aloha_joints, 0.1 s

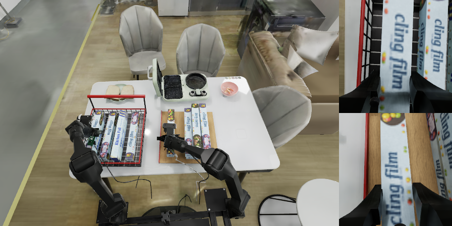R joints 50 120 -89 -38 47 77, 378 16 73, 54 -3 -84, -6 -100 -1, 41. L joints 32 110 -85 -18 52 43, 401 481 114, 36 0 -93, -4 -100 -1, 37. Camera -118 30 1055, 57 -1 -82, -4 -100 -1
[0.553, 1.927, -1.477, -0.314, 0.902, 0.751, 0.44, 0.876, 2.100, -1.546, -0.660, 0.818, 1.350, 0.49]

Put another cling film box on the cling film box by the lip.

[0.550, 1.921, -1.492, -0.323, 0.924, 0.753, 0.27, 0.876, 2.100, -1.546, -0.660, 0.818, 1.351, 0.26]
